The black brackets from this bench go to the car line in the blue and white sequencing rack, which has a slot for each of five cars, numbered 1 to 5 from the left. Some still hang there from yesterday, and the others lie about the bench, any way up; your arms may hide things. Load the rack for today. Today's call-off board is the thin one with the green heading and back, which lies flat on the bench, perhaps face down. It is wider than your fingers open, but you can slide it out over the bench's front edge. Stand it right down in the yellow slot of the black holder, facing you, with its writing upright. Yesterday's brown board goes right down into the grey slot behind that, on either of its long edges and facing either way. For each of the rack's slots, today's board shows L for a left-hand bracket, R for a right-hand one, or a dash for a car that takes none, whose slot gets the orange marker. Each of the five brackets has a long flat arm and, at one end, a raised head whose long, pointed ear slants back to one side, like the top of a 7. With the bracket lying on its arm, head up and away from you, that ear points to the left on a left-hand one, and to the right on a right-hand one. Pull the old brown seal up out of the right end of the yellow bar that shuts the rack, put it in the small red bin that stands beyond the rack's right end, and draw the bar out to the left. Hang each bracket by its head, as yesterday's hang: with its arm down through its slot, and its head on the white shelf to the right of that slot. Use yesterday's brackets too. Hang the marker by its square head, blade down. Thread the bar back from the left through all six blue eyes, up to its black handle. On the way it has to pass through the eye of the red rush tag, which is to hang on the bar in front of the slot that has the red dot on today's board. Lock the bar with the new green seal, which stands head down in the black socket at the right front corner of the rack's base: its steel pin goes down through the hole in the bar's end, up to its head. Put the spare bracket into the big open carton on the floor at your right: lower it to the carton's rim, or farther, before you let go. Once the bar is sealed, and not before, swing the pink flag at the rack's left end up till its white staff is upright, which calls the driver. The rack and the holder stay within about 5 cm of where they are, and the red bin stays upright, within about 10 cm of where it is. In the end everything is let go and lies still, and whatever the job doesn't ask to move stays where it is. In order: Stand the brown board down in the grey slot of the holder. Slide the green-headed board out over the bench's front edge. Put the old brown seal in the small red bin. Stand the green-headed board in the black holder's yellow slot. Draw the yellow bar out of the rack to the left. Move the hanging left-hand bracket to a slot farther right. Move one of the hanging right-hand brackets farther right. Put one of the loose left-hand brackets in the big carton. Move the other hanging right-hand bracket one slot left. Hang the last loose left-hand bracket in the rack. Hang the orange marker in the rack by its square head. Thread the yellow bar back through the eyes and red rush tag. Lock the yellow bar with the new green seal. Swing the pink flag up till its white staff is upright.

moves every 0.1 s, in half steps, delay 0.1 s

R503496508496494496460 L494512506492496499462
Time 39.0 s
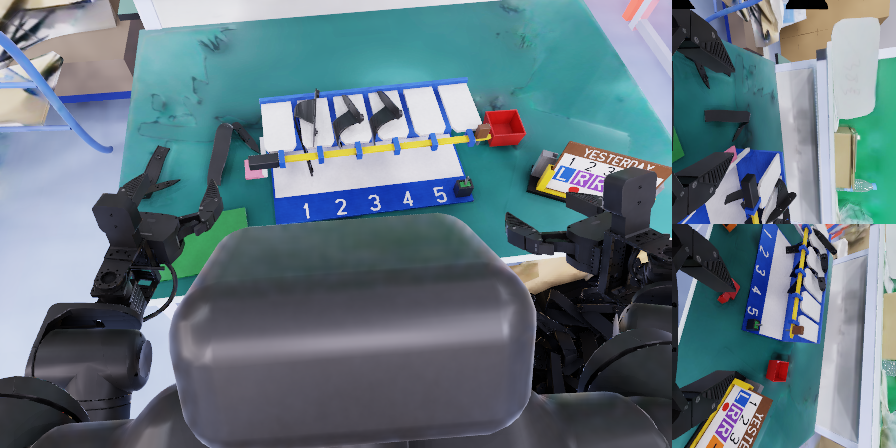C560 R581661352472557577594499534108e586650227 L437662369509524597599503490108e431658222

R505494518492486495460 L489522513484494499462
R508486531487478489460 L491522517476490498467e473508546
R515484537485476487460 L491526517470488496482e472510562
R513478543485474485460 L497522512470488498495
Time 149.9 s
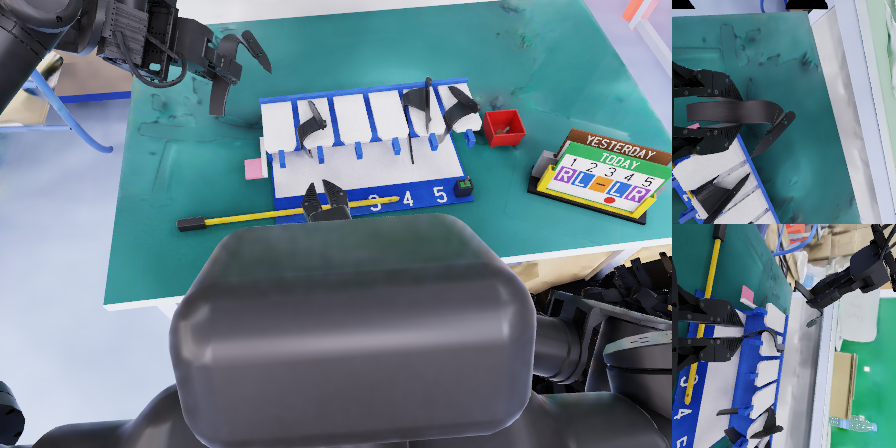C560 R495656358475531592596494528015e593646281 L456640404519583552596496472032e399592305

R527446512492496505500e523484506 L536484475512508495490
R529446508484494505500 L542480469513508491490
R535424516484494507500 L550476464515510489490
R527440516492496507500 L536484475510506493490
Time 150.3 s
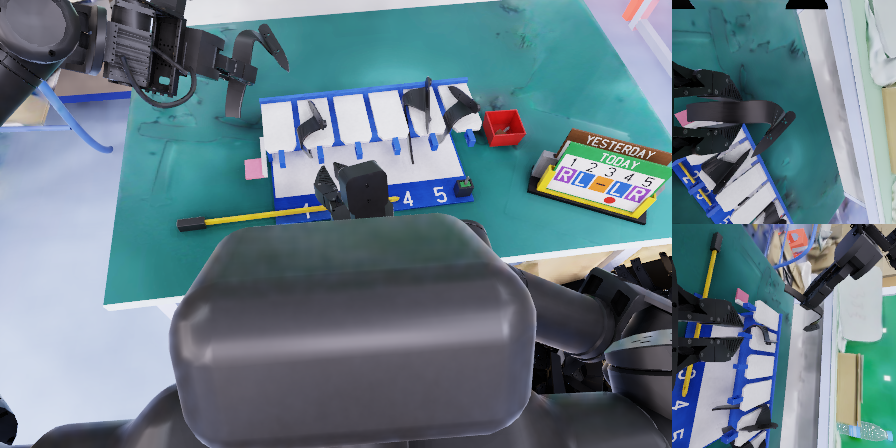C560 R500646359468540586594502534015e599641284 L465635398526576559594494466032e393595300

R527440518495496508500 L536486475509508491490
R527442510485494509500 L542478473513510489490
R535422520487494509500 L544478467513512487490
R527440518494496506500 L534484476509508491490
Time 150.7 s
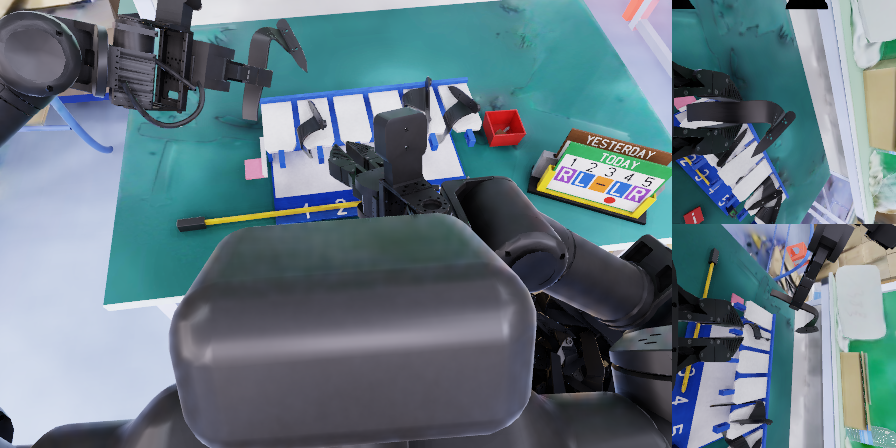C560 R505635360461546580592511538015e604634289 L473630393536569563591490459032e390598296

R529442518495498508500 L529486480509508491490
R527440510487494513500 L534482477511512487490
R537424519489496515500 L536482471511512485490
R529446516495498510500 L527490480507508489490
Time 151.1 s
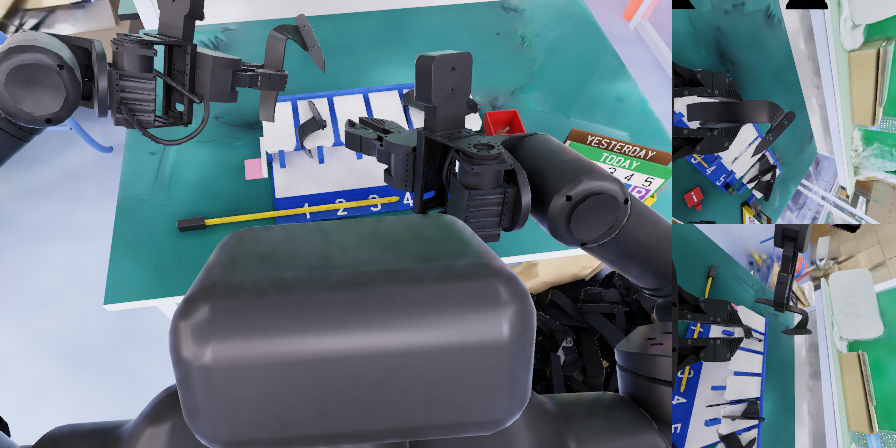C560 R509624362454550573589522541015e611625292 L480626388546560565586486452032e387600292

R529446516495498510500 L527490480505508490490
R529440510487494515500 L531484480509510487490
R537426519489496517500 L534482476511512485490e495524484
R529448516493498513500e516476497 L525490480505510490490e497522490
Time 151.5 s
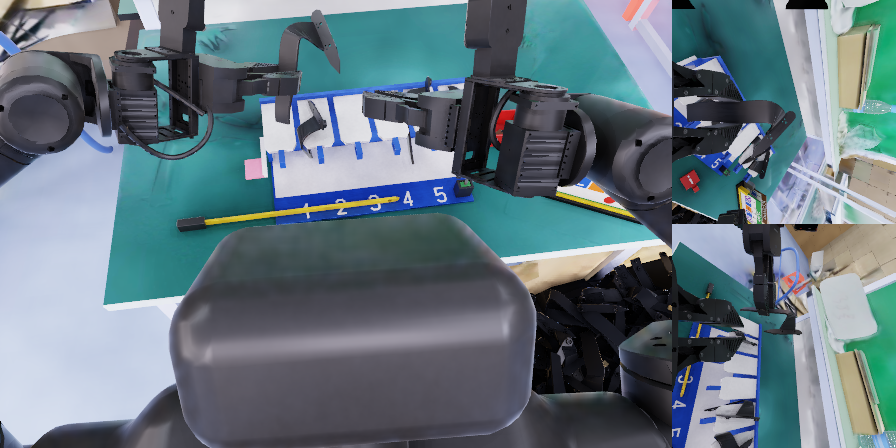C560 R514612363446550567584534543015e617617292 L486622384556551565581482445032e385603289

R529450514493498513500 L527488480505510490490
R527442510489494517500 L533480480511512487490
R533438516491498515500 L534484476509512485490
R523458512495500510500 L521492482505508490490
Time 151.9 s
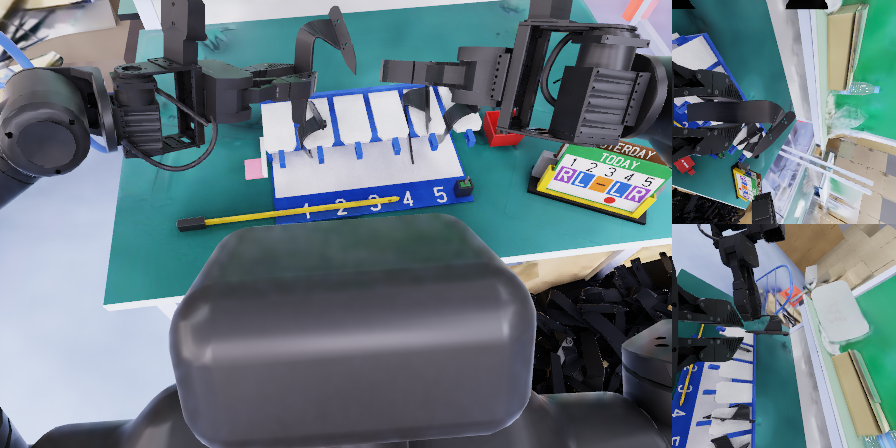C560 R519601365438549561578546542015e620611291 L493619379566542563574478437032e384606287

R515468507497498508500 L521492484505508492490
R512474505494496506500 L523488484507508489490
R515474507496498506500 L523490484505508490490
R510478505498500504500 L517494487504506494490
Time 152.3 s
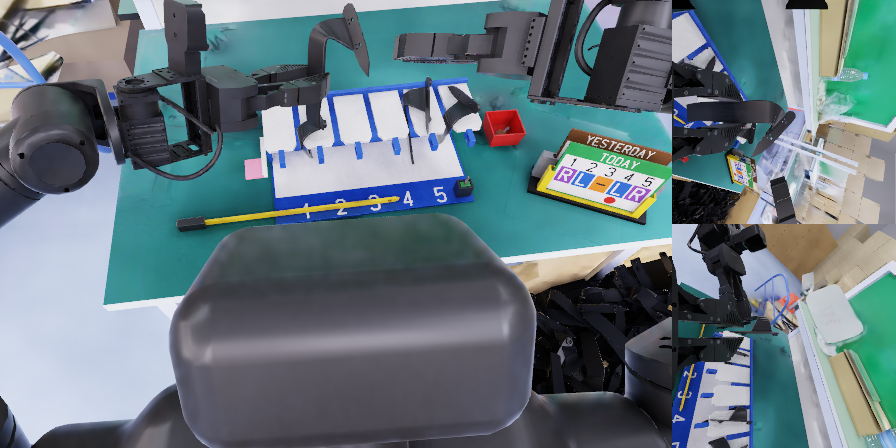C560 R522595367434548558575552542015e622608291 L498616376572534560568476431032e384608285

R508484501498500504500 L513494491504504494490
R506492500 L513494491504504494490
R504498500 L512496493504504496490
L512496493504504496490
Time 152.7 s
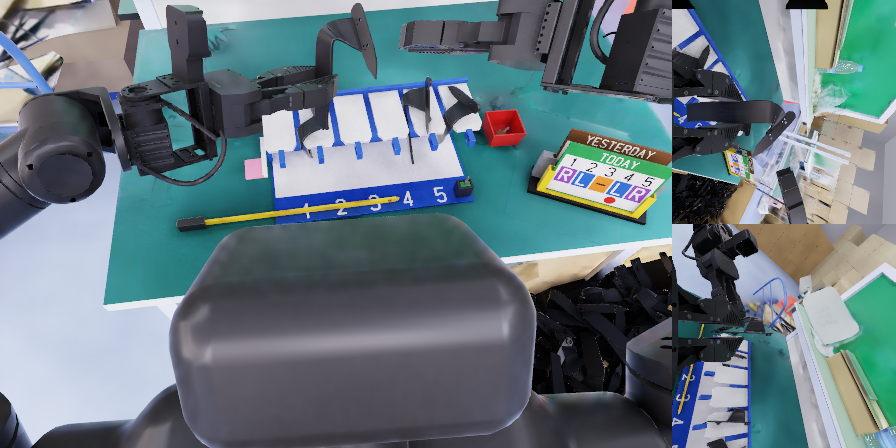C560 R523592367433546558573554542015e622607291 L500615374576529558565475428032e384610284

L512496493
L512498493502504496490
L510498495
L504502498
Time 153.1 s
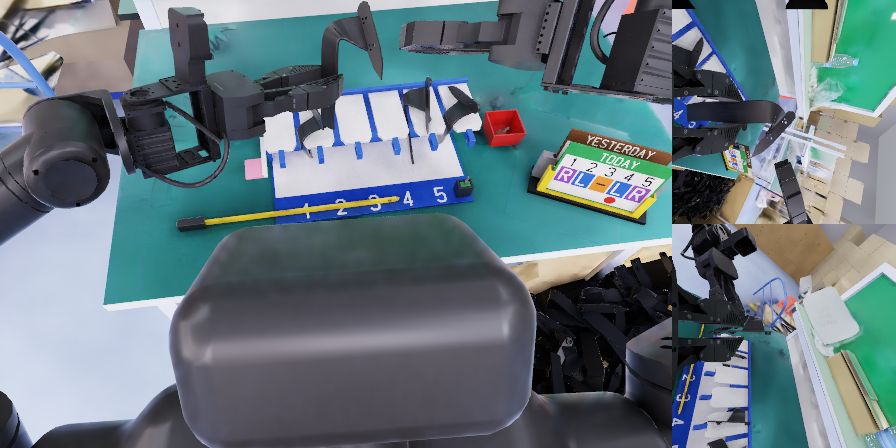C560 R523592367433546558573554542015e622607291 L502613372578526557562475426032e384610284

hold
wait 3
R487508511500500500509
R473516522500500500509
R477512514498500500507
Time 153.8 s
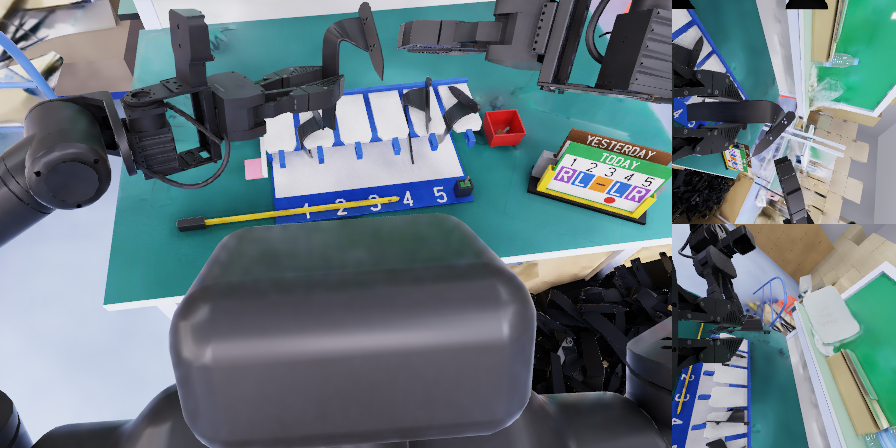C560 R522594369433547558573554542019e621608292 L502613372578526557562475426032e384611284

R481508511
R479508516
R479512516
R485508511
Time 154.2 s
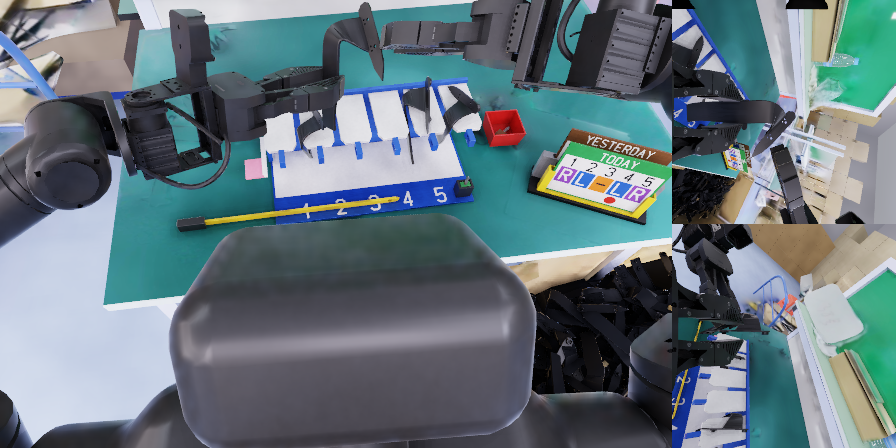C560 R518596372433547558574554541023e618610296 L502613372578526557562475426032e384611284

R487504509
R486504507
R488504507
R491504509
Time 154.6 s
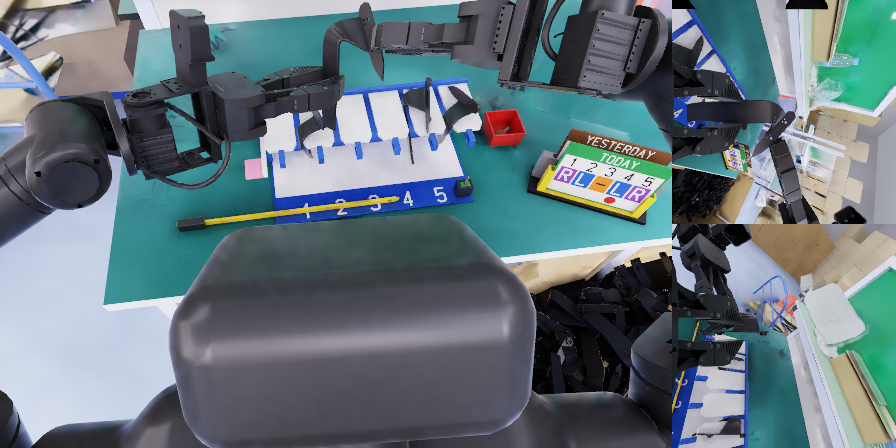C560 R516598373433547557573554541023e616611297 L502613372578526557562475426032e384611284

R491504509502500502500
R488504507
R492504503
R494500502
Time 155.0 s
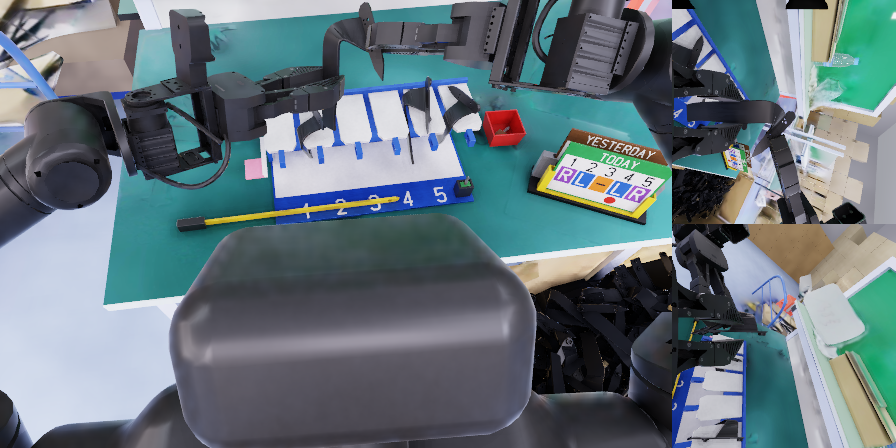C560 R514599375433546558573554542023e614612298 L502613372578526557562475426032e384611284

hold
hold
hold
hold
R500500500500502500476
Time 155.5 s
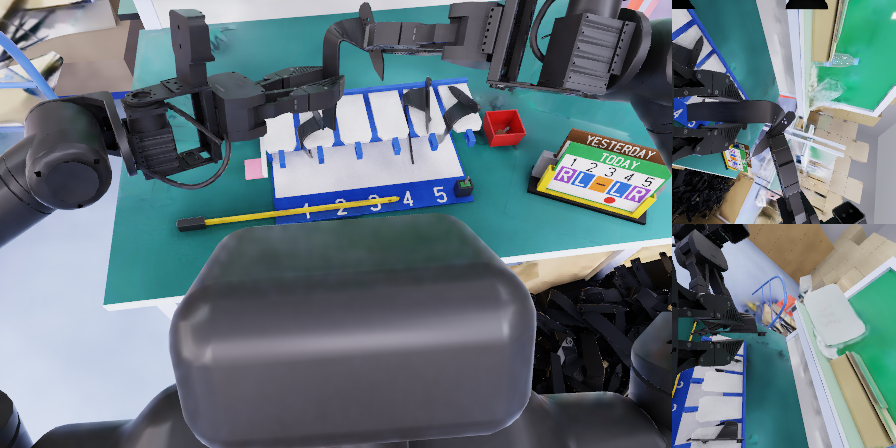C560 R514599375433546558573554542023e614612298 L502613372578526557562475426032e384611284

R500500500500502500476
R498502498500500500484
hold
hold
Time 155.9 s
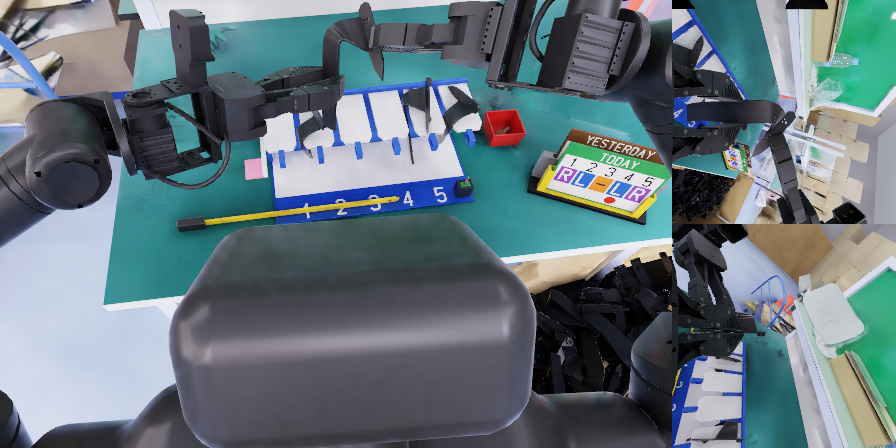C560 R514598375433546558573554541003e614613298 L502614372578526557562475426032e384611284

hold
L500498500500500500521
L500498500500500500521
L500498500500500500519
L498500500500500500508
L479494485
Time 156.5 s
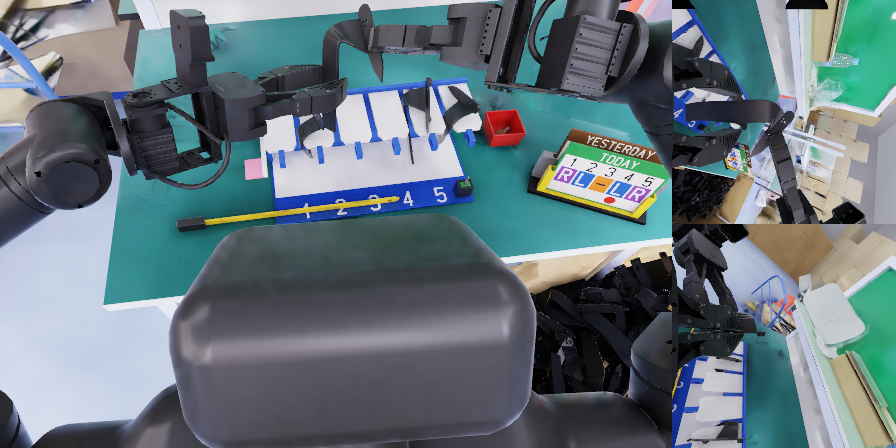C560 R514599375433546558573554541003e614613298 L503614372578526557562475426051e384610283

L460486473
L444496470500504500500
L438510468502508500500
L455514483
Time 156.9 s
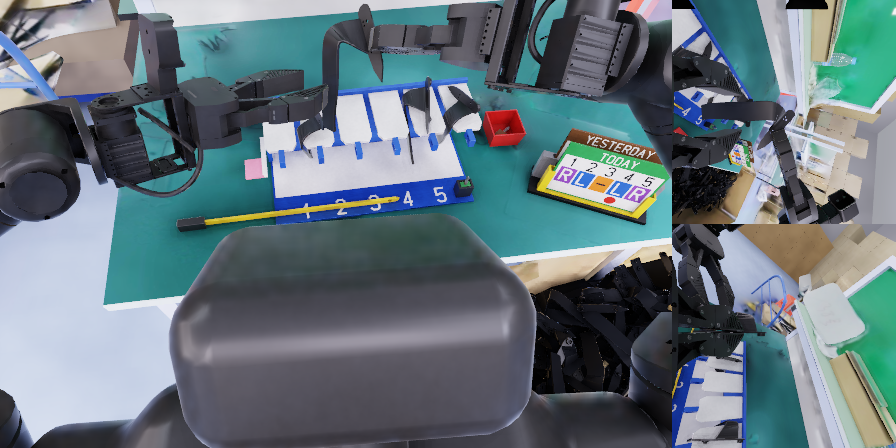C560 R514599375433546558573554541003e614613298 L494612367580525555560475424052e379607277

L480536505498510500500
L491558517500518498500
L482578531498516500500
L487552519496510500500
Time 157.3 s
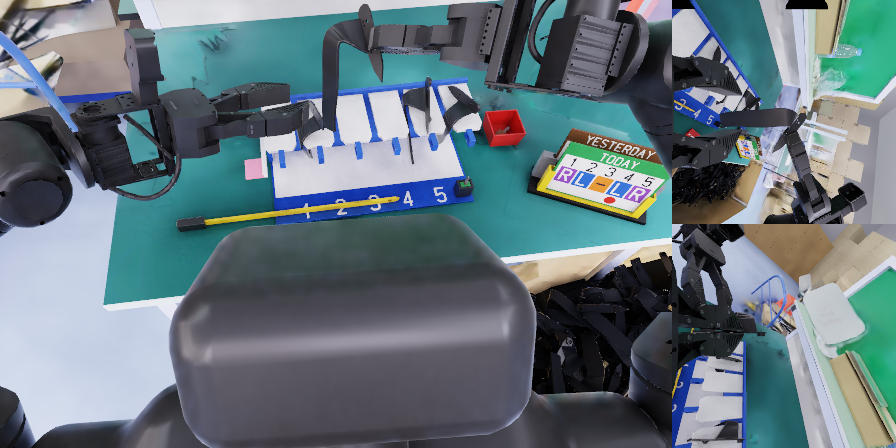C560 R514599375433546558573554541003e614613298 L490620367585524546552476418052e378607274

R500514502502504498497 L479546516498508504500
R500530504506508496497 L471556510501514508500
R498542500506508494497 L463570515497516510500
R498528498502504496497 L475544512498508506500e509516507
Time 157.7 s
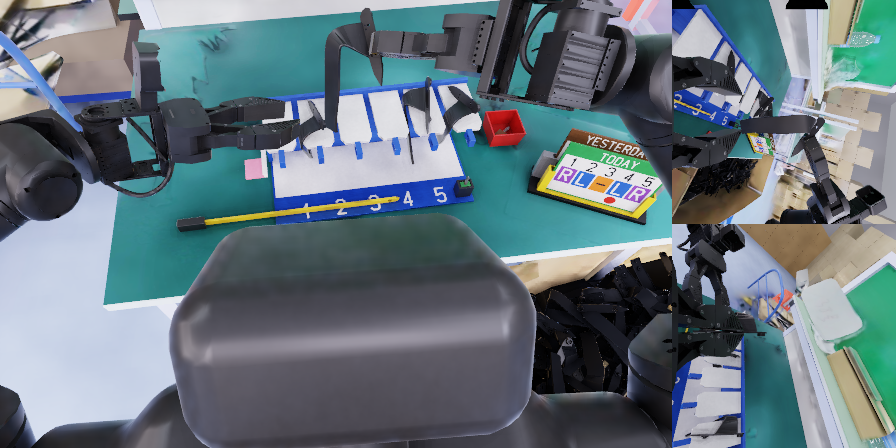C560 R514602376437546562576551539003e614615297 L486631369589528537544477413052e379610276

R498540498502508494497 L464536507499504510500e502506496
R500558500505514490497 L451542493499508516500
R493576492505514490497 L438548496500508522500
R493550492502508494497 L460530499499506514500
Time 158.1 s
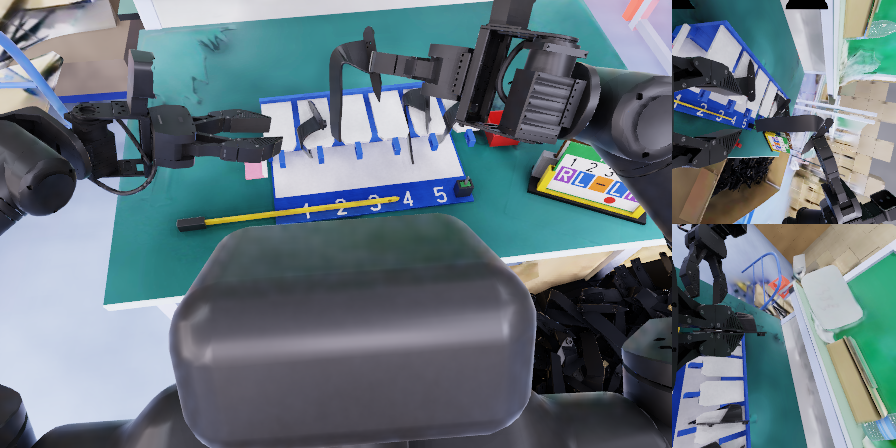C560 R515611377445547570582545535003e613619294 L478639369588536531540481410052e380611276

R493554486497508492497 L460530499499506514500
R497562492501516488497 L447542492499508518500
R491578483499516486497 L437546492500508522500
R491552485497508492497 L460530495499504514500
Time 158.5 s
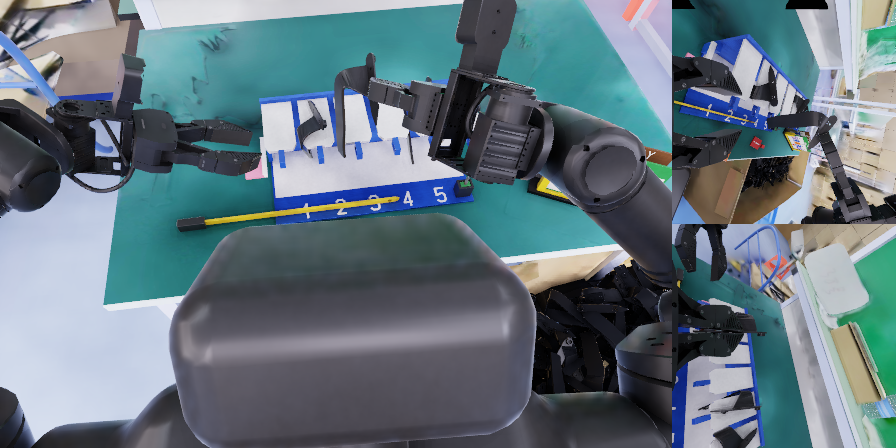C560 R515622376457549576589538526003e610626292 L469647367585547526536485408052e379608275

R491548483495508492497 L460528495499504514500
R499556482495514486497 L447542490499508520500
R488570473491514487497 L435546491500508522500
R491544483493508492497 L460528495499504512500
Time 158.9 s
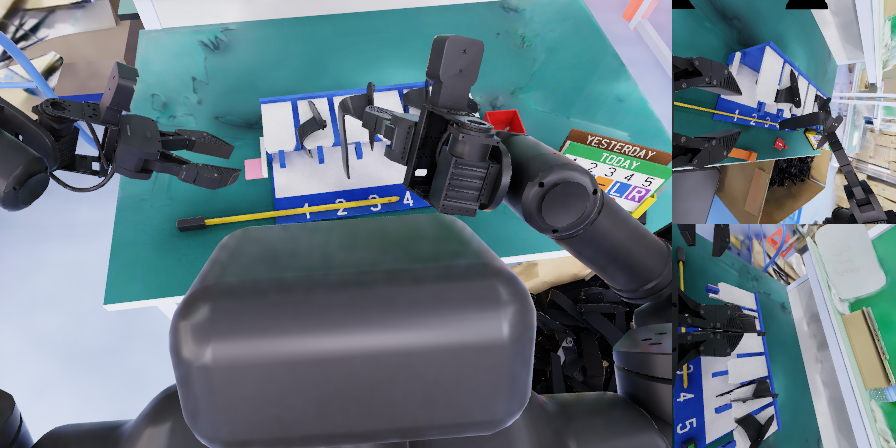C560 R515633373469554578594531516003e605631291 L460654365579557521532490406052e378607274

R491540481493506492497 L460528497499504514500
R499546480491510489497 L447540490499508520500
R492554472489510489497 L437546490500508522500
R495534484493506492497 L460530495499506512500
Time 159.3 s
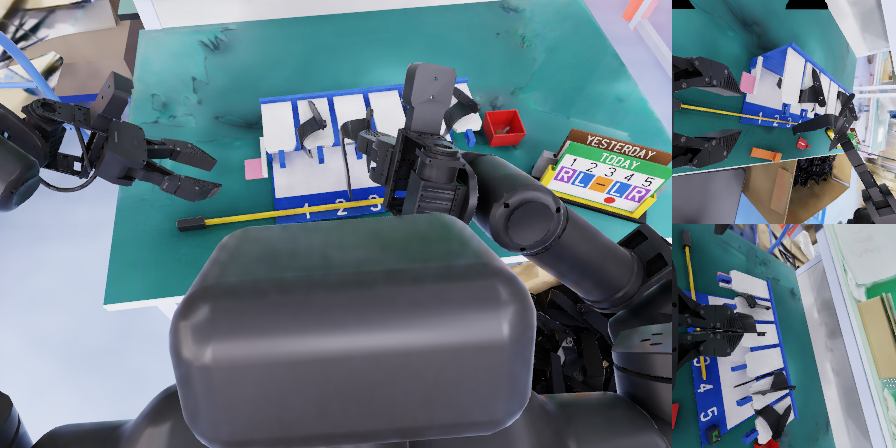C560 R515642369479560577597524507003e600636291 L451661363572567517528494404052e377606274

R493524486494504494497 L461528493499506512500
R499524488494506494497 L447538490499508520500
R495524488496506494497e491500509 L437546488500508522500
R497518492e501494508 L460528495499504514500e502510496
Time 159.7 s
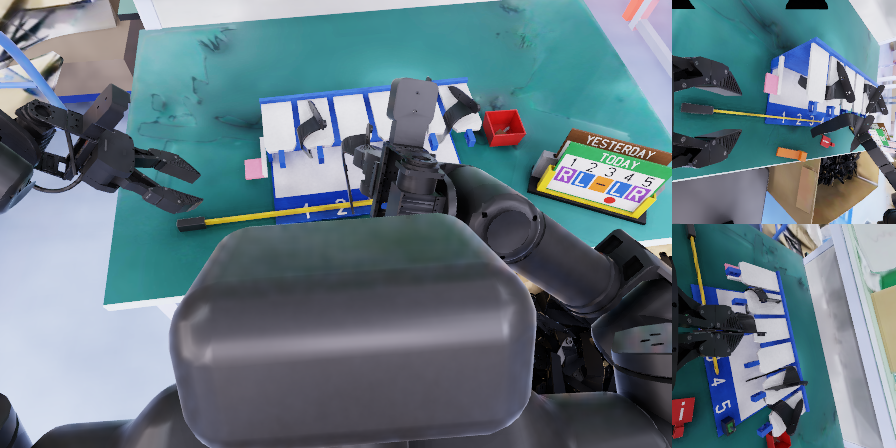C560 R515647366485564575598520502003e596638292 L441668361565575513523497403052e377605274

R498506496 L463526493499504512500e502510496
L463528493501506512500
L461530493499504512500
L465526492499504512500
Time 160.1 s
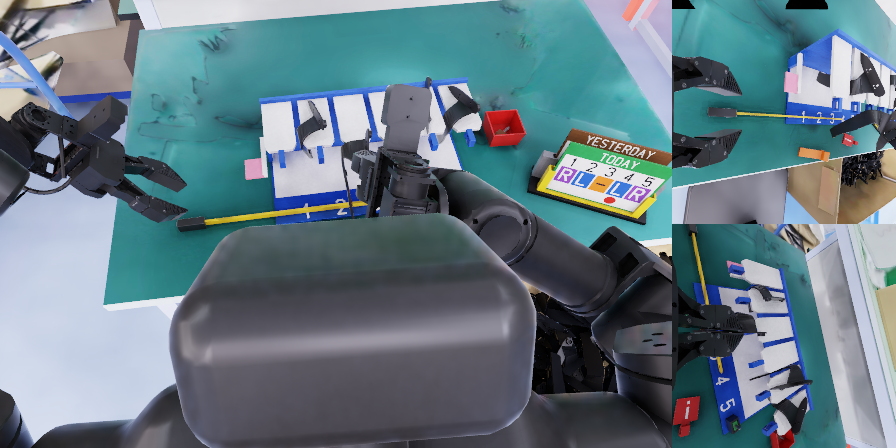C560 R514649366487565575598519501003e596637293 L434673360558581510519499402052e377606273

L473520494499504510500
Re509488509 L478514496498502506500
Re511486509 L482512497498502506500
L484512497
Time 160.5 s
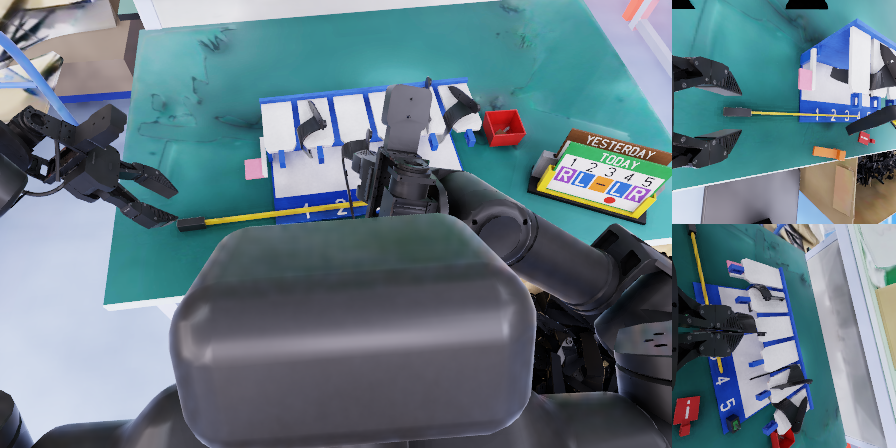C560 R514649366487565575598519500003e597637293 L429677359553585508516500401052e377606273

L488510497500502504500
L486510497
L486510495498500504500
L484512495498500506500
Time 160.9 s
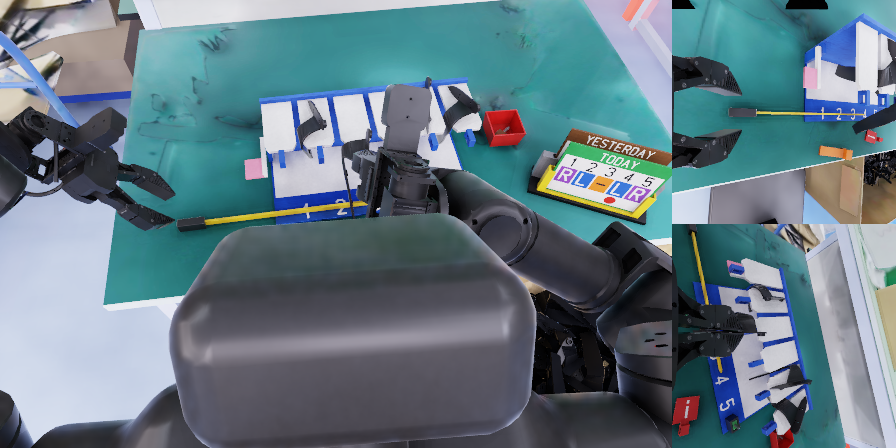C560 R514649366487565575598519501003e597636294 L427678359551586508515500401052e377606274

Re511484509 L488508497
Re511486509 L494504498
L494502498
L494502498
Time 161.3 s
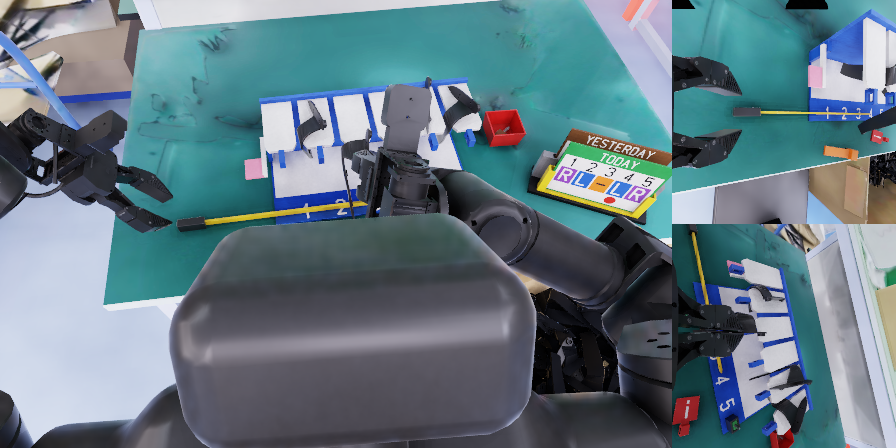C560 R514649366487565575598519501003e598634295 L426679358549587507514500401052e377606274

L494502498
L496502498
L496502500
hold
hold
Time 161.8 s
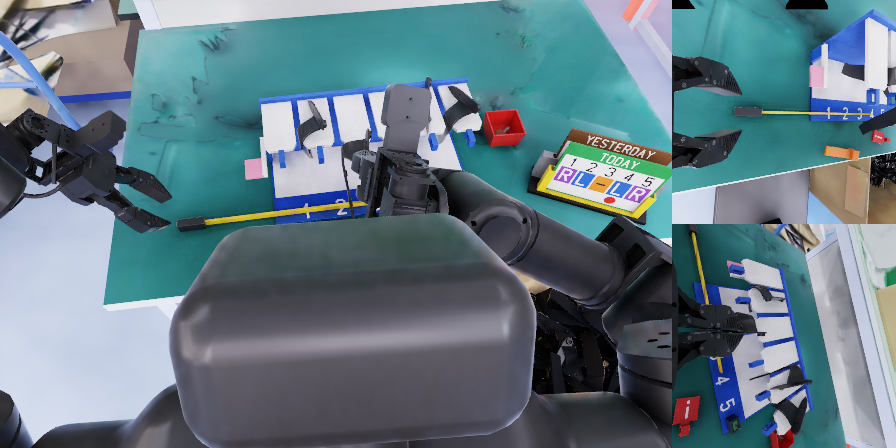C560 R514649366487565575598519501003e598634295 L425680358549587507515500401052e377606273

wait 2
R497500520
R495500538
R493500549
R494498551
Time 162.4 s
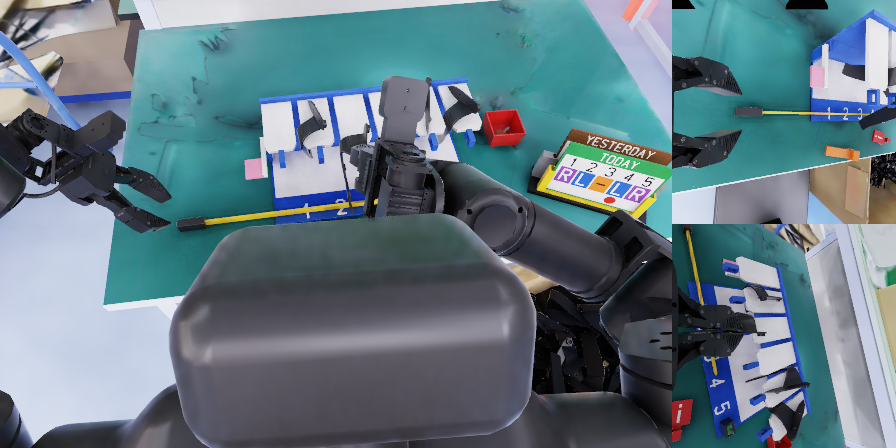C560 R513649370487565575598519501003e597633297 L425680358549587507515500401052e377606273

R494498551502500500497
R494496551
R494496551
R494498551e492482523
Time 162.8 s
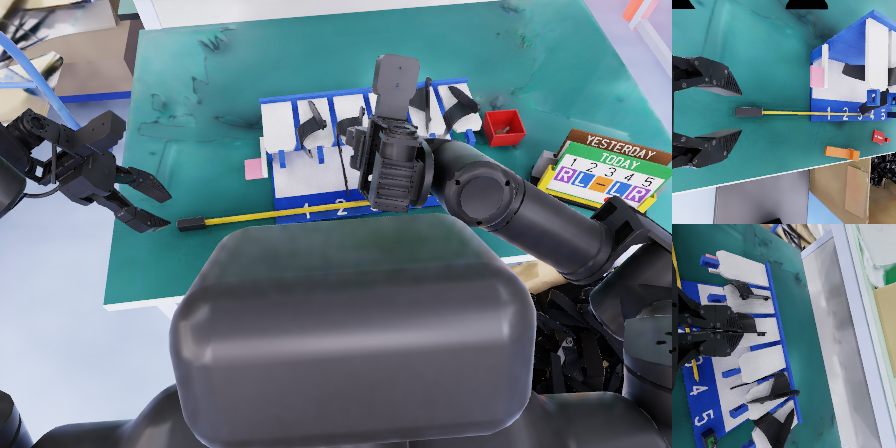C560 R512649380486565575598519501003e595632301 L425680358549587507515500401052e377606274

R493498547502500502497e493482521
R495498540
R498500532
R496500524
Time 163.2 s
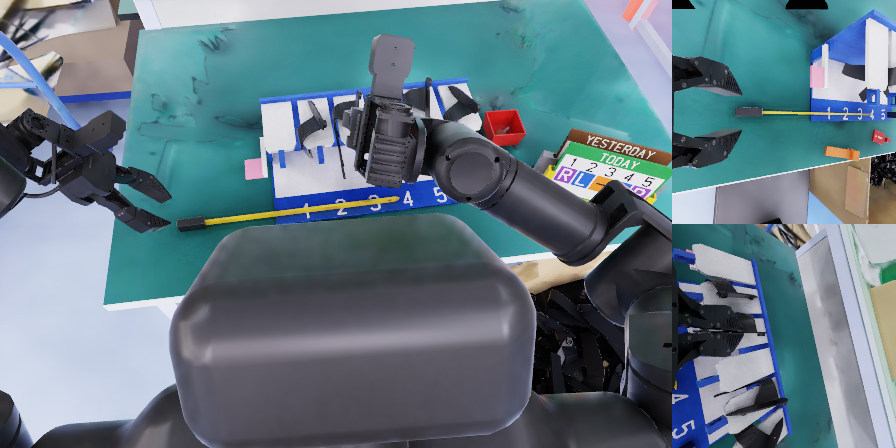C560 R511649389486564576598520502003e593629304 L425680358549587507515500401052e377606274

R497502520502500496497
R497502518
R497502516
R497502514
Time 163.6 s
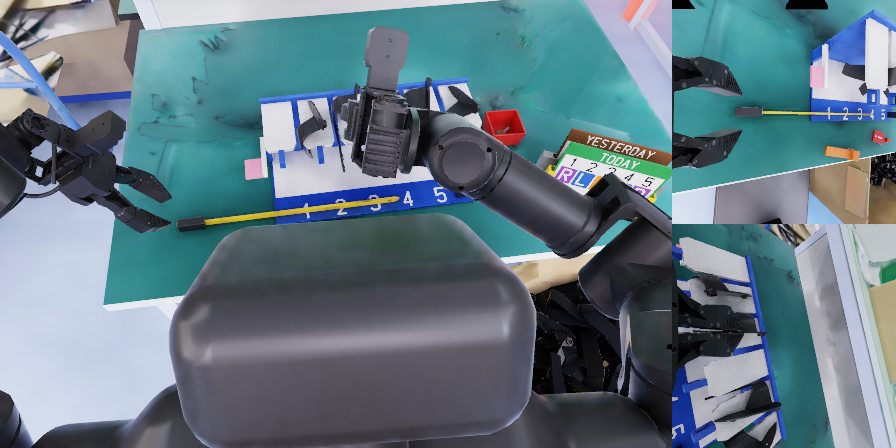C560 R510649393487564576598519502003e591628306 L425680358549587507515500401052e377606274

R497500508
R496504502502500494497
R496510500501498490497
R496512500501498490497
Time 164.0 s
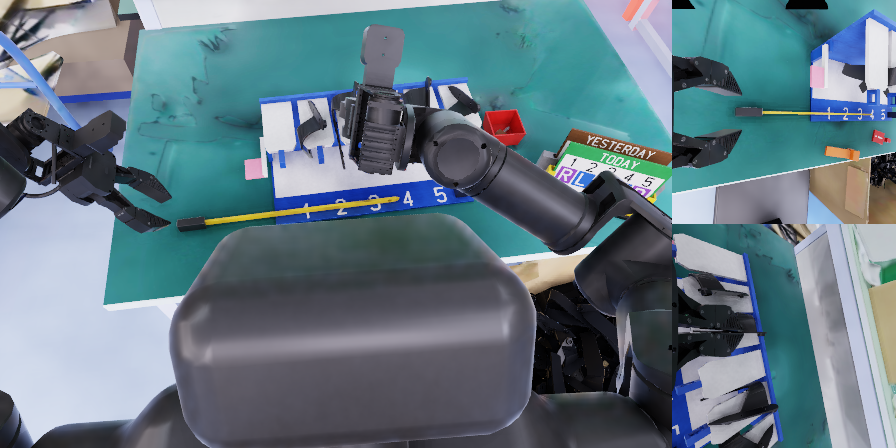C560 R510650394488564576599516502003e590628307 L425680358549587507515500401052e377606274

R498506502
hold
hold
hold
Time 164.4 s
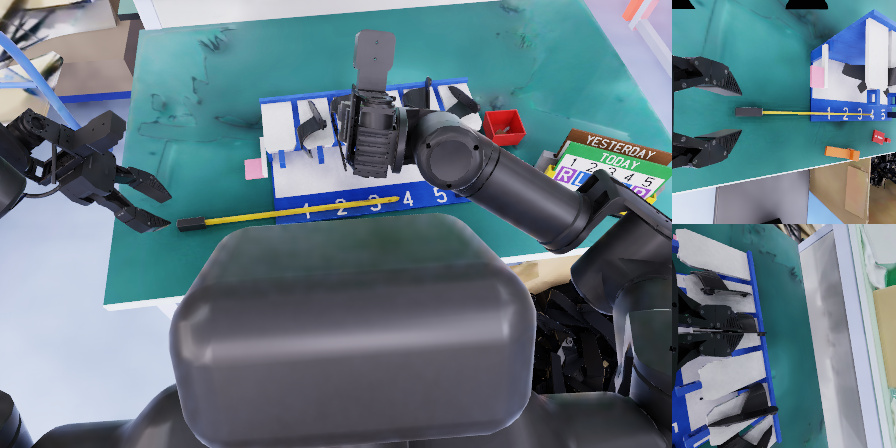C560 R509651394490563577599513503003e589628308 L425680358549587507515500401052e377606274

R500500500500500500514
R500500500500500500513
R500500500500500500511
hold
R503482480
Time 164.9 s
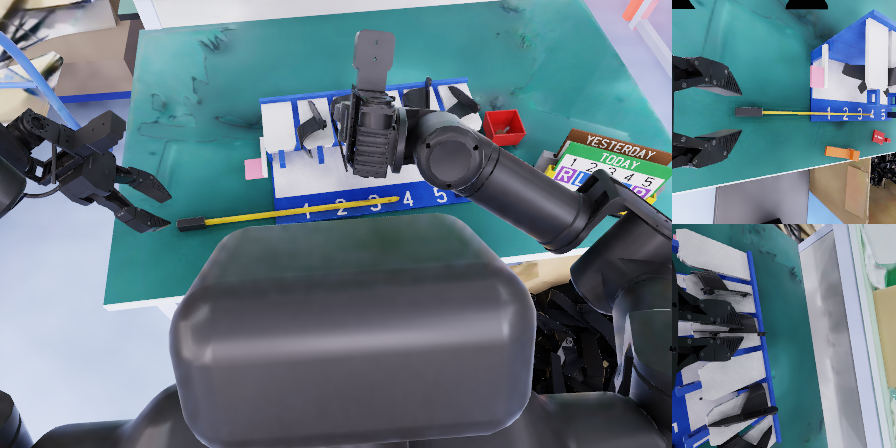C560 R509651394490563577599513503014e589628308 L425680358549587507515500401052e377606274

R507466459
R506454445498498500500
R508450439498494502500
R508446447492480507500e552460498
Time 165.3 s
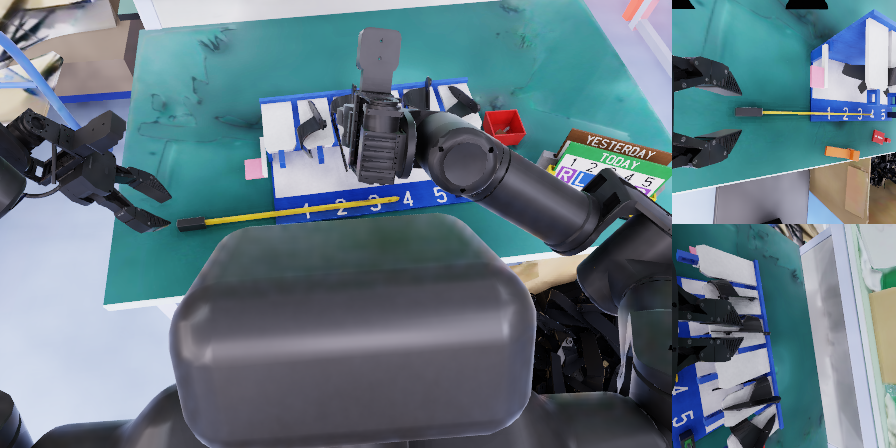C560 R510644385489564576599513503015e592626307 L425680358549587507515500401052e377606274

R513452453486470507500e570440499
R522446466486470507500
R518448467486470507500
R520448471486470507500
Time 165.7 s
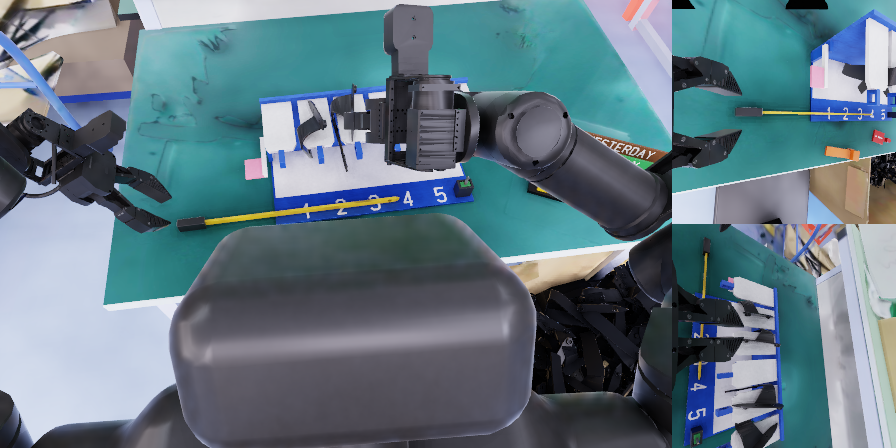C560 R511636374470571563595520523015e603616306 L425680358549587507515500401052e377606274

R518452471486468507500e547436491
R520452473486470507500e540440493
R520452471484470507500
R518452471485470509500
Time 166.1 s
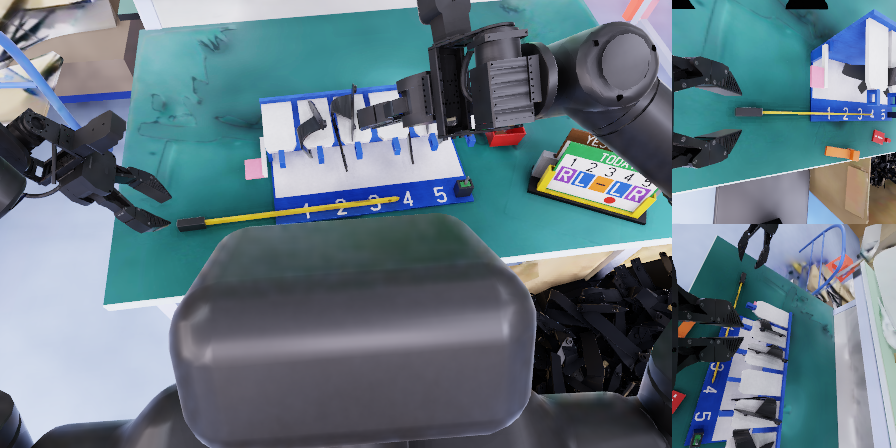C560 R513627366452576544586529543015e611605305 L425680358549587507515500401052e377606274

R518452473485470509500
R522462466487468511500
R523470462491468513500
R533496458499474520500
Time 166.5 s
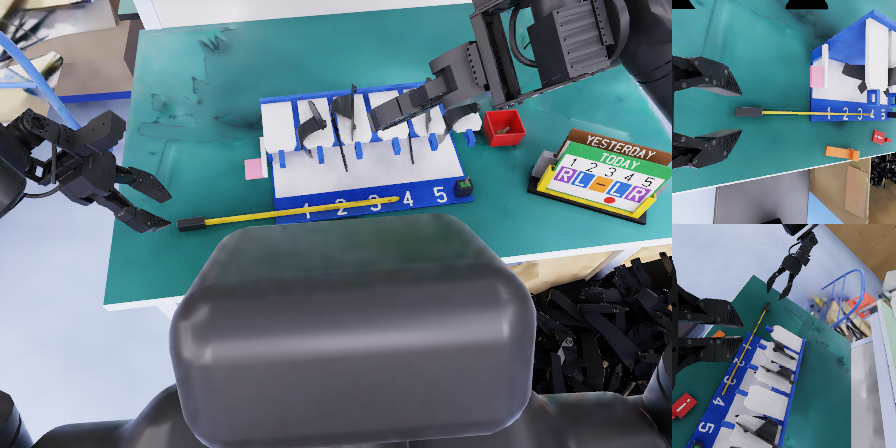C560 R516619358438575522570540559015e614600304 L425680358549587507515500401052e377606274

R539516455504478526500
R534524470501490514500
R528532474505494516500
R530544466512492523500
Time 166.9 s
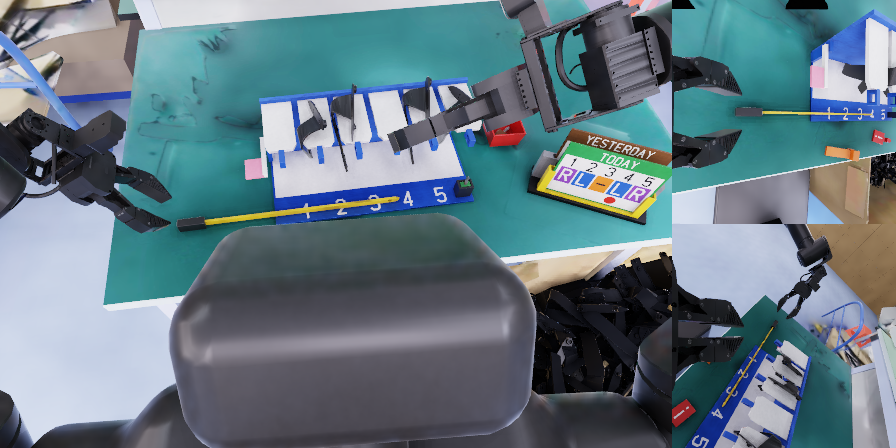C560 R522621350426565515555547569015e618608295 L425680358549587507515500401052e377606274

R532546468510494521500e500592420
R524550470511494519500e477600425
R524558472515492517500
R516556471513492519500
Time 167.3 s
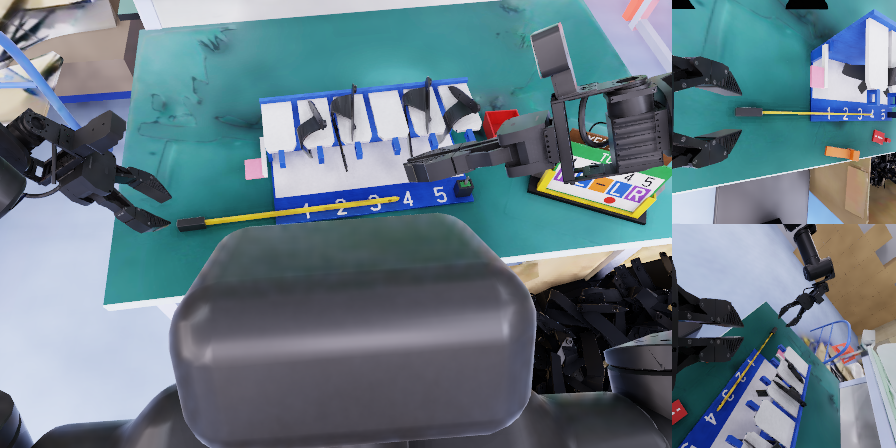C560 R527631345417553515544547577015e617626280 L425680358549587507515500401052e377606274

R514562477519490515500e523526370
R512578475521486513500e538496361
R509596463519484507500e530488382
R502564470506490504500
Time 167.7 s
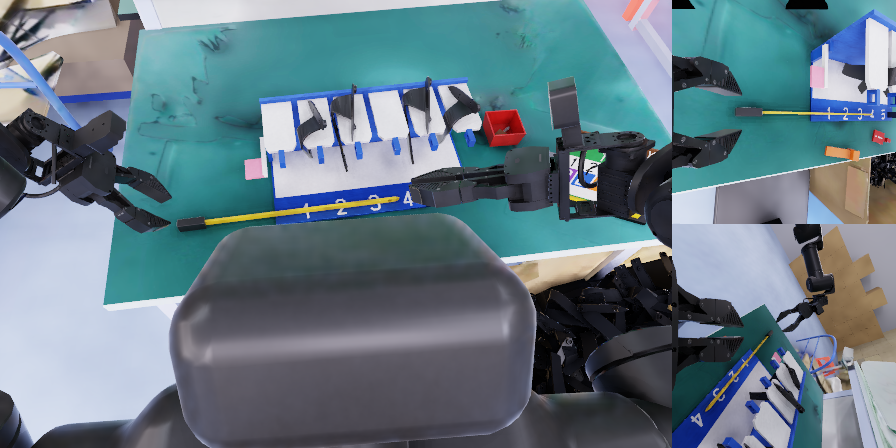C560 R530642343410541516533538586015e617633261 L425680358549587507515500401052e377606274

R497556482506492502500
R496562496516488503500
R491580489516486503500
R491556491508492503500
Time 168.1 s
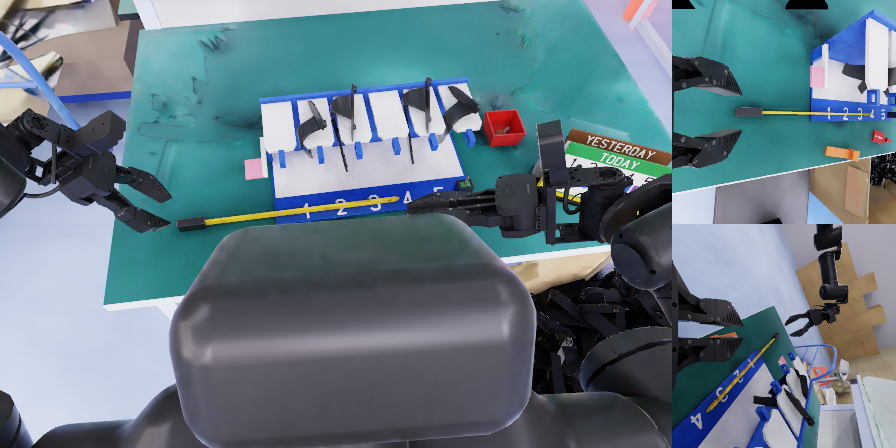C560 R530654341408538513525529592015e618633251 L425680358549587507515500401052e377606274

R491552491508492503500
R492562497518488503500
R489578493518486503500
R492552495510492503500
